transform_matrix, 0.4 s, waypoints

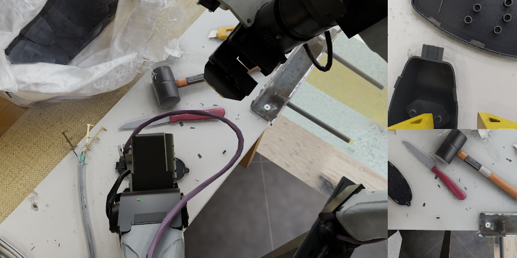R 271 -279 284, 42 -1 -91, -1 -100 1, 94. L 294 -69 52, 30 -9 -95, -60 -79 -12, 28. Camera 144 0 751, 22 -30 -93, -81 -59 0
right matrix: 0.908 -0.007 0.419 0.271 -0.004 -1.000 -0.009 -0.279 0.419 0.007 -0.908 0.284; gripper: 0.094
left matrix: 0.739 -0.603 0.300 0.294 -0.608 -0.789 -0.088 -0.069 0.290 -0.118 -0.950 0.052; gripper: 0.028

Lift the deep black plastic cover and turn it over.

left matrix: 0.739 -0.598 0.310 0.301 -0.602 -0.793 -0.094 -0.072 0.302 -0.117 -0.946 0.030
